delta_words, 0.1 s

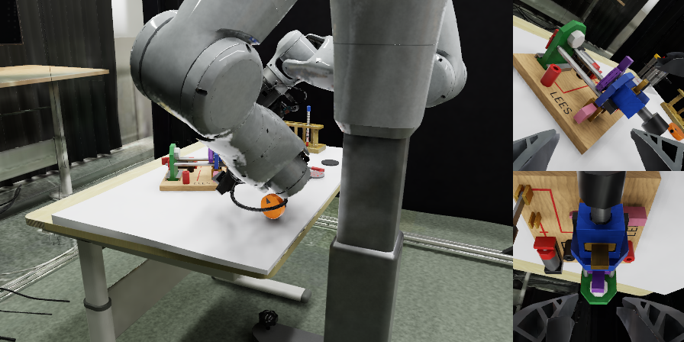R -81 243 1046, -72 70 -2, 2 -1 -100, 35. L -64 304 918, -39 29 87, 64 -59 49, 54. Camera 389, 0 32 95, 100 0 0

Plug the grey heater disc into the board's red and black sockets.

R right 1 up 8 away 1 tipaway 0 open 15 L right 0 open 1
